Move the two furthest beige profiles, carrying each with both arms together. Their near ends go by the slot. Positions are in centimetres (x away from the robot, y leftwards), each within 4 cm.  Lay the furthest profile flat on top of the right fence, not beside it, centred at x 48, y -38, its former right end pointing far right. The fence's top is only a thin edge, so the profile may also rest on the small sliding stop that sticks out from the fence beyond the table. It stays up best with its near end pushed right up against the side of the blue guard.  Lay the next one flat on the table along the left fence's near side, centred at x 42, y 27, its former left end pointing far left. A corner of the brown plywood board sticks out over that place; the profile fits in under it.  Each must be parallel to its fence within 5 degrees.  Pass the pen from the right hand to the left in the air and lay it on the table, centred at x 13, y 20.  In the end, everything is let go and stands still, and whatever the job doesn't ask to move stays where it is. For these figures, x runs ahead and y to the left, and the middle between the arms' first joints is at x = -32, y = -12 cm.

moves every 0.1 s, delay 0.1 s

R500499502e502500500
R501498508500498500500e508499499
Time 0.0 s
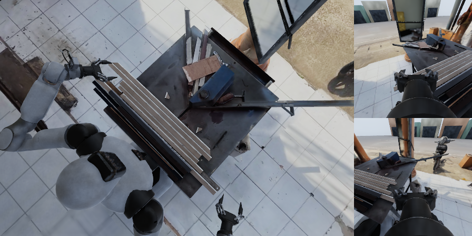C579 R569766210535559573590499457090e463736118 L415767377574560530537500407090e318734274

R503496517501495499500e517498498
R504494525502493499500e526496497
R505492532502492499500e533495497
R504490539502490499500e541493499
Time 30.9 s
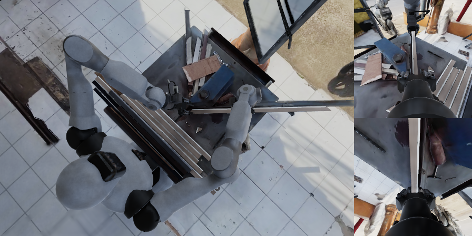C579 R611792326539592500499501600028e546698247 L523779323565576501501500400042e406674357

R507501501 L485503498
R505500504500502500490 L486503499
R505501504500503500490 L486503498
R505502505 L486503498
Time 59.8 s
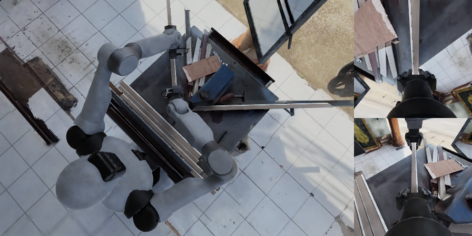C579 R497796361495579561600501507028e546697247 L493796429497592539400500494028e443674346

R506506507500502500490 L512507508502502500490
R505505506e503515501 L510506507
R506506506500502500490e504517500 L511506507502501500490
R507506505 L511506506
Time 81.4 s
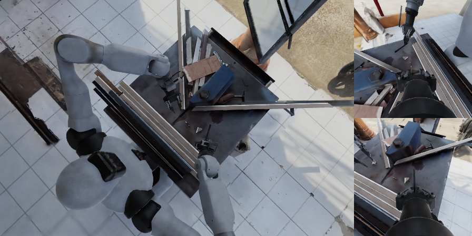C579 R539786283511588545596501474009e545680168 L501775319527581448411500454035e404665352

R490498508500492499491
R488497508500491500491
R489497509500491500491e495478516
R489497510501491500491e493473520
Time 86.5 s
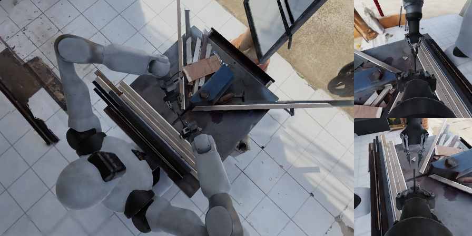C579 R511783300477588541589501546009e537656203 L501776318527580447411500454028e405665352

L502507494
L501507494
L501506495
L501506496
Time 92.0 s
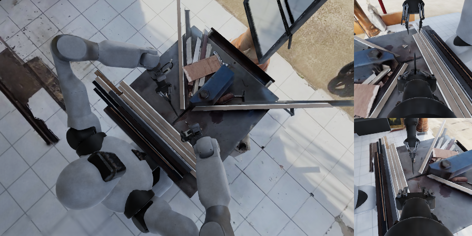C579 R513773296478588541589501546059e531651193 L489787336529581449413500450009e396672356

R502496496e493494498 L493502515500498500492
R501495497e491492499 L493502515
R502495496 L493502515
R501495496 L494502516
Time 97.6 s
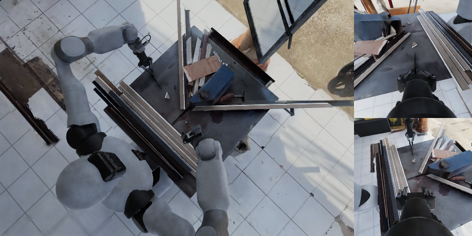C579 R514770294477588541589501546059e528648192 L462802382533581451418499443009e385691362

hold
L500500501500500500522
L500500501500500500522
L500500501500500500518
L501500501500500499505
hold
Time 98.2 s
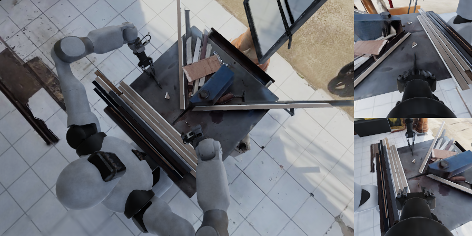C579 R514770294477588541589501546059e528648192 L462802382534581451418499443030e385691362

hold
hold
L498495503501499500516
L496489506501499500516
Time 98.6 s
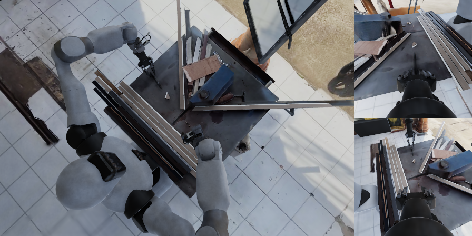C579 R514770294477588541589501546059e528648192 L462802382534581452418500442034e385691362

L496487506500500500511
L496487506
L496487507
L496487508
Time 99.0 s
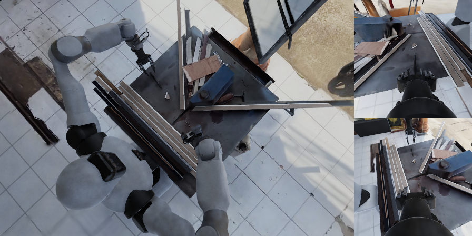C579 R514770294477588541589501546059e528648192 L460796385534581451418500442045e383690361

L496489507
L496488506500500500516
L496487506500500500516
L496487508501500500511
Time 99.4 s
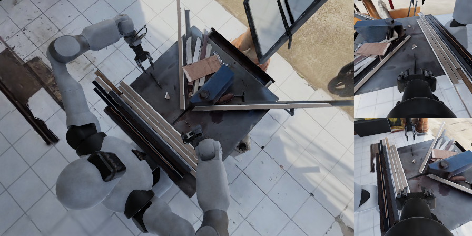C579 R514770294477588541589501546059e528648192 L459791387534581451418500443059e382689361

L497487508
L496486507
L496486507
L497488506
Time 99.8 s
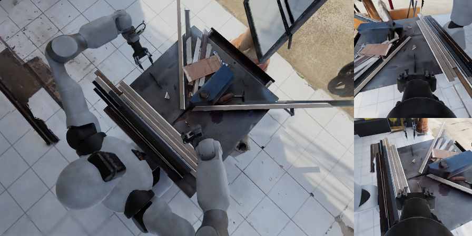C579 R514770294477588541589501546059e528648192 L457786389534581452418500443060e381688360

L499494504
L500498502
hold
hold
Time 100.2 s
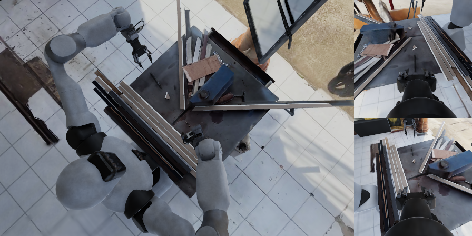C579 R514770294477588541589501546059e528648192 L457785390534581452418500442060e380688360

hold
hold
hold
hold
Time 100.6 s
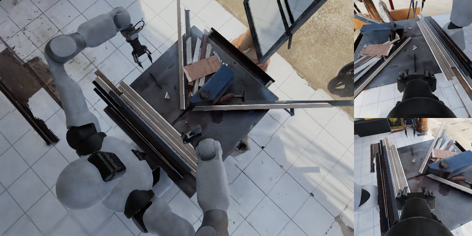C579 R514770294477588541589501546059e528648192 L457785390534581452418500443060e380688360

hold
hold
hold
hold
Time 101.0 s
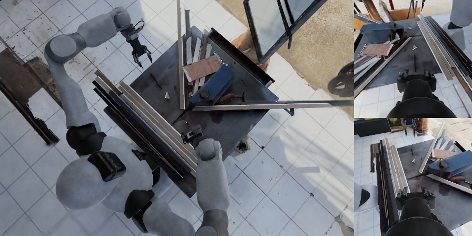C579 R514770294477588541589501546059e528648192 L457785390534581452418500442060e380688360

hold
hold
hold
hold
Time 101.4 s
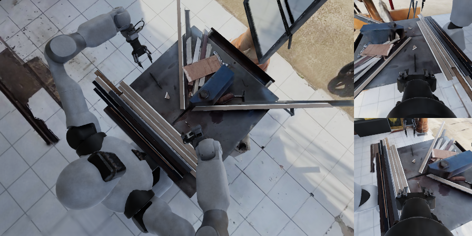C579 R514770294477588541589501546059e528648192 L457785390534581452418500442060e380688360

done
